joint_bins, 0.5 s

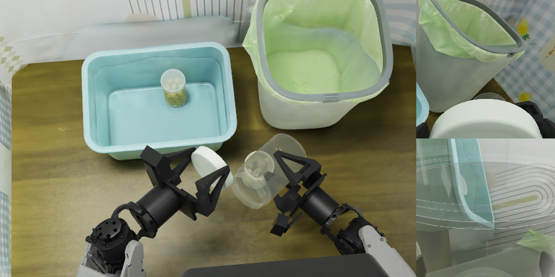R joints 33 -24 9 126 58 18 9, 381 -87 216, 75 66 -10, 27 -17 95, 86. L joints -26 12 -5 -143 37 50 15, 369 49 348, 63 -75 -21, -59 -63 51, 84. Camera 153 64 1273, 27 -2 -96, -8 -100 0

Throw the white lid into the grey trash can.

129 123 123 131 116 129 137 199 195 136 70 150 120 125 81 184
